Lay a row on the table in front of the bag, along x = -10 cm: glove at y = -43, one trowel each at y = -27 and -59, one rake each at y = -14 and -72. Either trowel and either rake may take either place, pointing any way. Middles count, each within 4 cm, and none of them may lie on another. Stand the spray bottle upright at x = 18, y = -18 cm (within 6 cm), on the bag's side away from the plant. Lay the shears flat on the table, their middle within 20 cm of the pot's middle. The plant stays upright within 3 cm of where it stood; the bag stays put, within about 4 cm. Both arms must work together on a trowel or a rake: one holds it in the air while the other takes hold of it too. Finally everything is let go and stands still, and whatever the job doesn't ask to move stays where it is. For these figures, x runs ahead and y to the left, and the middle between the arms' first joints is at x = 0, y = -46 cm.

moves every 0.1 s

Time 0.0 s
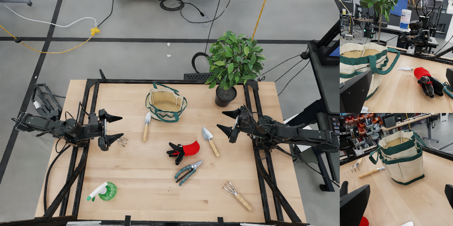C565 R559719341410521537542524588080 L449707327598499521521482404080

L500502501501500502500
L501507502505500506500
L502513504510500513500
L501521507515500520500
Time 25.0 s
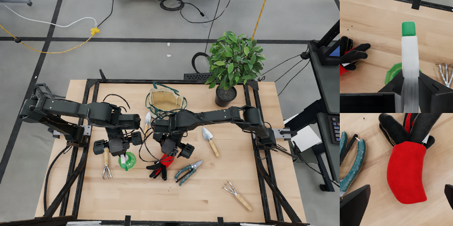C565 R502735306483593467414503550079 L452711294513583446404498473008

L516500569500463500493
L509501571500463500493
L502501571500463500493
L495501570500463500493
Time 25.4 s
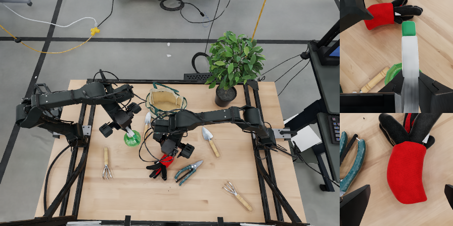C565 R502735306484593467414503550079 L456711325540583462434498425008

L488501568501464499493
L482501563500466499493
L478500558500467499494
L475501551500469499493
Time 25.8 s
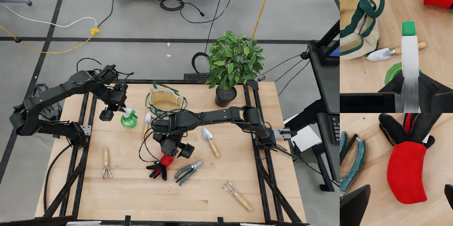C565 R502735306484593467414503550079 L449712349554583485476498403008

L474501545500472499493
L475501538500475499493
L476501531500479500493
L479501524500483500493
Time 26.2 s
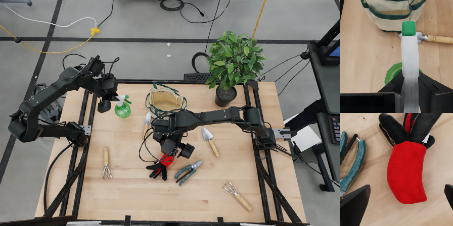C565 R502735306484593467414503550079 L439712363556583503508498400008

L484500517500488500493
L491500509500493499493
L497500503500497499493
L499500501
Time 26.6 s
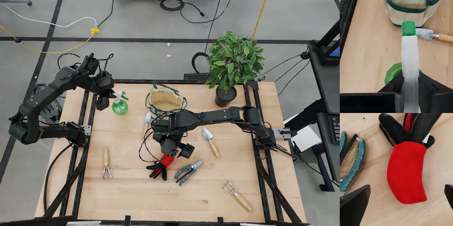C565 R502735306484593467414503550079 L436713367556582508517498401008

hold
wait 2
R501499499500501501500
R505499495500503501500
R511499488499505501500
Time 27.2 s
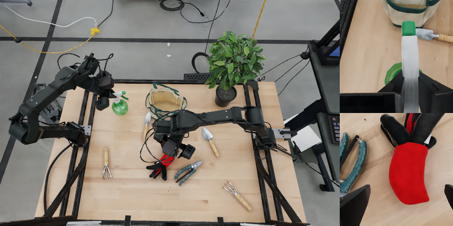C565 R503735304482593467415502552079 L436712367556582508517498402008

R516499483498508502500
R522500480498510503500
R526501479498511503500
R529503480497511503500
